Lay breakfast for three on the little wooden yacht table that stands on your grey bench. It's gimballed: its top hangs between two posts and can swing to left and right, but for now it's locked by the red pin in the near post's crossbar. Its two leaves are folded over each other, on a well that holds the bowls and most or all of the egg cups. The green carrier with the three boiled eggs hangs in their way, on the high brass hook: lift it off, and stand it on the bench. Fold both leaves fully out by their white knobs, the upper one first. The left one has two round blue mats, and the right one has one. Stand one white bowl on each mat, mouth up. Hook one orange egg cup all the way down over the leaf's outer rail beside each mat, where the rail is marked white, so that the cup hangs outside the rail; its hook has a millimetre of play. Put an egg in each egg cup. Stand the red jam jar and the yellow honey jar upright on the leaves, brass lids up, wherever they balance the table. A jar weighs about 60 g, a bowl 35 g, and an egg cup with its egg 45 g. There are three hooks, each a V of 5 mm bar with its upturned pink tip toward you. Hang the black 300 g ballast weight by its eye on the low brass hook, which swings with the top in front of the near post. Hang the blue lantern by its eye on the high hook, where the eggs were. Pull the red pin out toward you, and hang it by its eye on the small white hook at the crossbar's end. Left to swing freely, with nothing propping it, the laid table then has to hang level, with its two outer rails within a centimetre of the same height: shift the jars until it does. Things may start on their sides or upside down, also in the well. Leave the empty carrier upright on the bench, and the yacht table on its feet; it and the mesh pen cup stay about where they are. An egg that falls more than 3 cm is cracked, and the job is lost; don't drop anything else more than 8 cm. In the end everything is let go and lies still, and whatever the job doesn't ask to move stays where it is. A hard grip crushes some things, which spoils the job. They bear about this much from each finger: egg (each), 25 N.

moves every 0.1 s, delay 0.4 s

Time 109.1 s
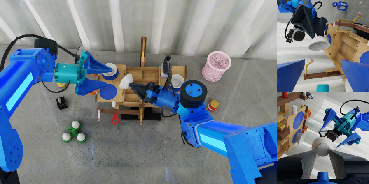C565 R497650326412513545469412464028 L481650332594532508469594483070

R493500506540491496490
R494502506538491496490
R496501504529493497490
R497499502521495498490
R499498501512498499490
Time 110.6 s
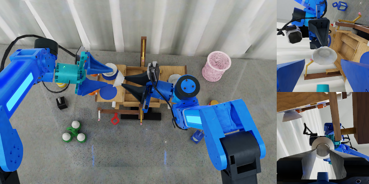C565 R491653331403494522479480404028 L481650331594532508469594483070

hold
L506504501
L512507502499501500500
L516508503
L515508503
L507505503
L501503502
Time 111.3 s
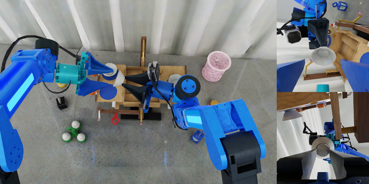C565 R491653331403494522479482404028 L481650331594532508469594483070

L498502502
L498502502
L498502502500499501460
L498502502500499501460
L499502502500499501460
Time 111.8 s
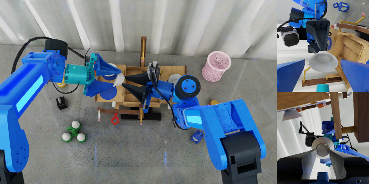C565 R491653331403494522479482404028 L487652331595532506470594483070

L499502501500499500460
L499501501500499501460
L499501501501500501460
hold
hold
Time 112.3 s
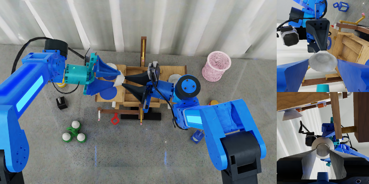C565 R491653331403494522479481404028 L487652332595532507470594482055

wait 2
R499500500500500500514
R499500500500500500512
R499500500500500500510
L501496499
L503496499
L503496499
